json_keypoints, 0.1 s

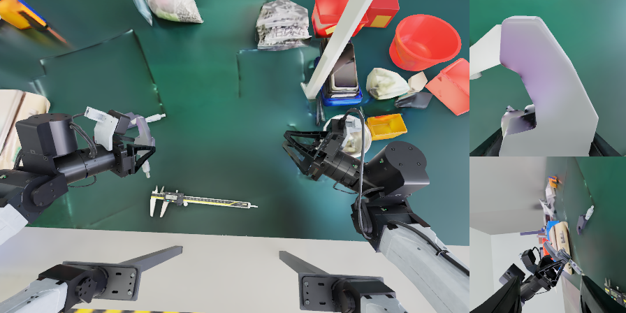R 324 -151 204, 53 84 -12, -10 -8 -99, 43. L 327 198 136, 55 -48 -68, -43 -86 26, 52. Camera 147 -50 624, 31 3 -95, 4 -100 -2
{"right": {"points": [260.5, -251.8, 218.7, 326.9, -148.4, 235.2, 320.8, -153.5, 173.2]}, "left": {"points": [261.0, 255.6, 218.2, 311.0, 166.4, 145.7, 342.4, 228.8, 126.8]}}

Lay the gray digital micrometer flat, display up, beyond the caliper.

{"right": {"points": [264.0, -235.5, 204.9, 316.8, -124.9, 224.5, 310.0, -128.7, 161.3]}, "left": {"points": [260.8, 236.6, 207.7, 313.1, 145.4, 147.6, 326.5, 169.1, 131.6]}}
